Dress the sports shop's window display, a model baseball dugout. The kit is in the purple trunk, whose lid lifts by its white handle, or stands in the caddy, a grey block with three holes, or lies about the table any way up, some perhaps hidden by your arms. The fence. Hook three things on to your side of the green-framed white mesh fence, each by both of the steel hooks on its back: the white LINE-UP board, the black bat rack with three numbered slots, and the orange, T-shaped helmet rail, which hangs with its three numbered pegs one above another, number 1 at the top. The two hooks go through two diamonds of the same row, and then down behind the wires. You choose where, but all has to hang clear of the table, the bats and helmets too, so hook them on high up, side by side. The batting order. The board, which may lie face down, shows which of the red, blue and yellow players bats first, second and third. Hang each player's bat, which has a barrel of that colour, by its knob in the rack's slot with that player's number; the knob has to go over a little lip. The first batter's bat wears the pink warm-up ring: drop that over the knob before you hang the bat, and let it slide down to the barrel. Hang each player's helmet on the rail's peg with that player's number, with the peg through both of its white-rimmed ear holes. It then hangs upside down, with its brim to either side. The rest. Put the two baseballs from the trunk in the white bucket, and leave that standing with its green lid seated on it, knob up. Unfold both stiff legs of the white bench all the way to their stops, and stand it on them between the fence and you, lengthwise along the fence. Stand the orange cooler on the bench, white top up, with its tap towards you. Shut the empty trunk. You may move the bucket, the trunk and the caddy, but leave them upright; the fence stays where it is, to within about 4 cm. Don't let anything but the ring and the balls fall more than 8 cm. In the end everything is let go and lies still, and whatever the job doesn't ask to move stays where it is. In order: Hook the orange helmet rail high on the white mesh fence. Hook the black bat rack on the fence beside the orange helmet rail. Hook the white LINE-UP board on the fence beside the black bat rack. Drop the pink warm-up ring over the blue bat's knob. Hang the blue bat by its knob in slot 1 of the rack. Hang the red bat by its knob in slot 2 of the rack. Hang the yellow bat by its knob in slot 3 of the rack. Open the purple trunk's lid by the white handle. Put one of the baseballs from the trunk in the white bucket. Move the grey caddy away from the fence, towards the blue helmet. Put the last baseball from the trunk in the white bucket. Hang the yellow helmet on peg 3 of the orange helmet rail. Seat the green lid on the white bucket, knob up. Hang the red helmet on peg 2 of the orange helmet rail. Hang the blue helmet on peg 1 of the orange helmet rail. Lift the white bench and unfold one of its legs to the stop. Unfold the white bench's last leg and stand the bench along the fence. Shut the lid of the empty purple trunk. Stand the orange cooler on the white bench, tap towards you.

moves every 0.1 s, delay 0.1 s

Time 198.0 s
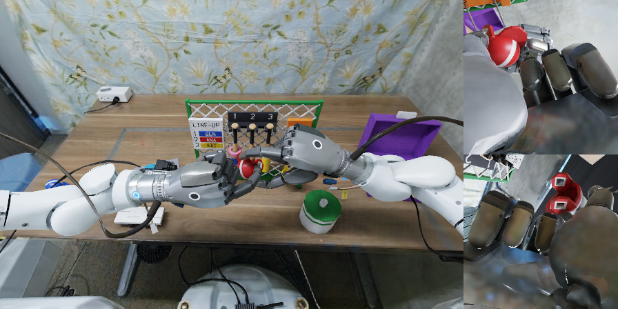C547 R511596330418552523545585472063e610587254 L506597332561514578570446454043e386548274

R493504503
R495504503
R497502502
hold
hold
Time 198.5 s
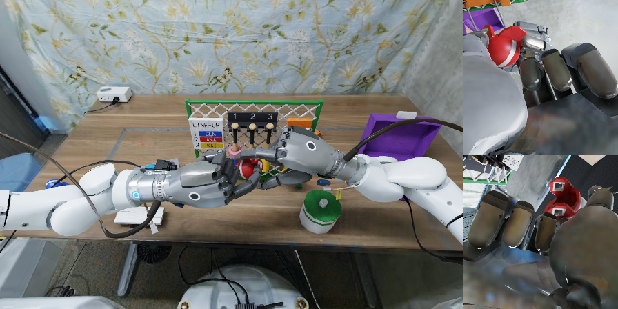C547 R509597331418552523545585472063e609588255 L506597332561514578570446454043e386548274

hold
R500501502500500500460
R500502502500500500460
R500501502500500500460
R500501501500500500460
R500501501500500500460
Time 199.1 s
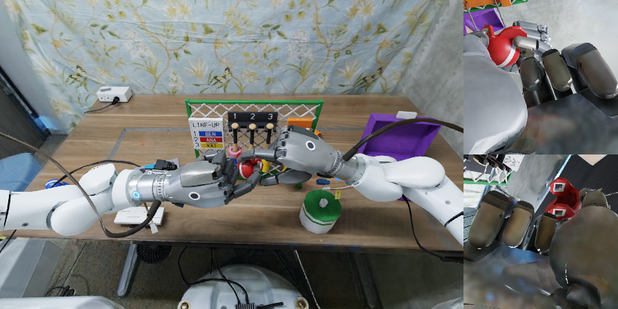C547 R509598331417552523545585472042e608588255 L506597332561514578571446455043e386548274

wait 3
L501500499500500500526
L501500499500500500526
L501500499500500499522
L500500500500500500505
L499502501
